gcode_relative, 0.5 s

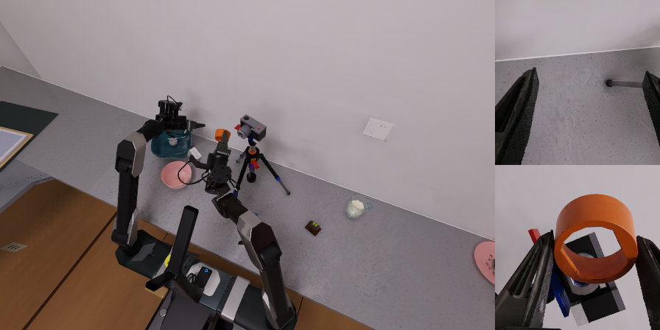R 364 51 462, 93 30 21, -8 -41 91, 51. L 560 303 243, 74 -45 -49, -26 -88 41, 70. Camera -161 -277 1152, 54 24 -81, 41 -91 0

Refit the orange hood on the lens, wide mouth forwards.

T1 G91 G1 X-2.6 Y5.4 Z-3.3 A-2.0 B-0.5 C10.4 S9.2
T2 G91 G1 X-19.3 Y-48.6 Z29.7 A-6.0 B-3.8 C-7.9 S71.6
